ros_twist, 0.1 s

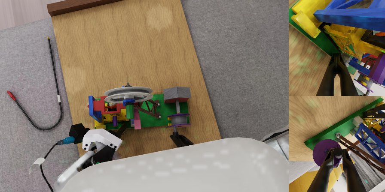R 194 -65 83, 69 37 -62, 9 81 58, 12. L 244 51 34, 53 -48 -70, 52 -47 71, 0. Camera 163 17 781, 19 -4 -98, -20 -98 0

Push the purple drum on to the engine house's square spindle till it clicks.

right_twist: {linear: {x: 0.009, y: 0.000, z: -0.006}, angular: {x: 0.00, y: 0.00, z: 0.00}}
right_gripper: {position: 0.000}
left_twist: {linear: {x: 0.000, y: 0.000, z: 0.000}, angular: {x: 0.00, y: 0.00, z: 0.00}}
left_gripper: {position: 0.000}
